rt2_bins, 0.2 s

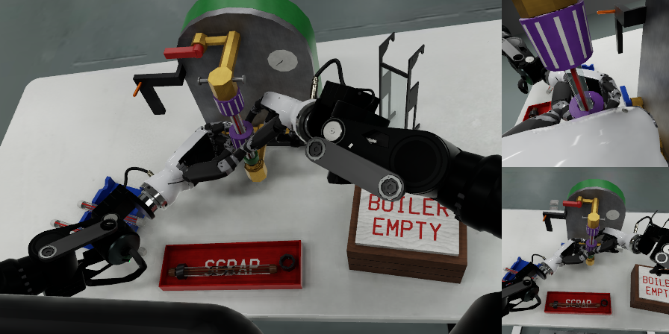R 435 -10 136, -8 93 -37, 97 -1 -22, 53, tips -42 116 190, -42 184 204, -49 122 152, -69 128 142, -89 134 133. L 439 -12 120, 14 -95 29, 99 14 -2, 14, tips 37 103 197, 40 153 209, 44 111 154, 66 116 149, 87 119 142. Camera 6 -209 714, 53 25 -81, 13 -97 -22

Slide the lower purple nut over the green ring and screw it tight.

0 129 128 130 128 127 128 108 128 128 128 128 128 128 128 128 128 128 128 128 128 128 128 128 128 128 128 128 128 255 128 128 128 128 128 128 128 128 128 128 128 128 128 128 128
